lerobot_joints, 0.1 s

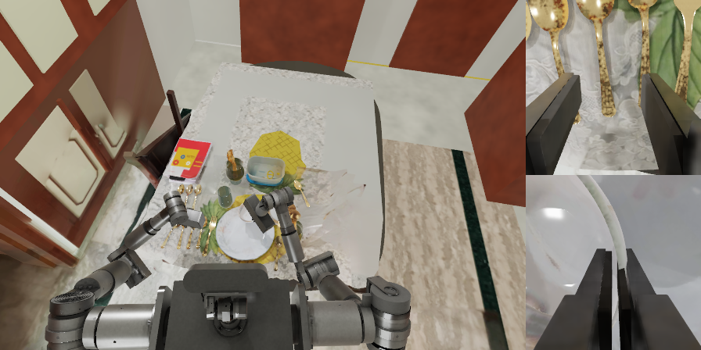R joints 134 -106 -105 -80 3 111 78, 471 -59 82, 23 15 -96, -78 -56 -27, 2. L joints -120 -87 143 -114 -27 123 -53, 431 217 104, 9 -2 -100, -24 -97 0, 28. Camera -110 -49 1316, 55 -4 -83, -2 -100 3
{"right_j1.pos": 134.4, "right_j2.pos": -105.8, "right_j3.pos": -105.4, "right_j4.pos": -79.9, "right_j5.pos": 3.1, "right_j6.pos": 111.0, "right_j7.pos": 78.2, "right_grip.pos": 3, "left_j1.pos": -120.0, "left_j2.pos": -87.5, "left_j3.pos": 143.3, "left_j4.pos": -113.9, "left_j5.pos": -26.7, "left_j6.pos": 123.5, "left_j7.pos": -52.5, "left_grip.pos": 35}

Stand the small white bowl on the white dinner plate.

{"right_j1.pos": 127.3, "right_j2.pos": -107.6, "right_j3.pos": -108.8, "right_j4.pos": -87.8, "right_j5.pos": -0.8, "right_j6.pos": 112.8, "right_j7.pos": 84.7, "right_grip.pos": 0, "left_j1.pos": -120.0, "left_j2.pos": -87.5, "left_j3.pos": 143.3, "left_j4.pos": -113.9, "left_j5.pos": -26.7, "left_j6.pos": 123.5, "left_j7.pos": -52.5, "left_grip.pos": 33}
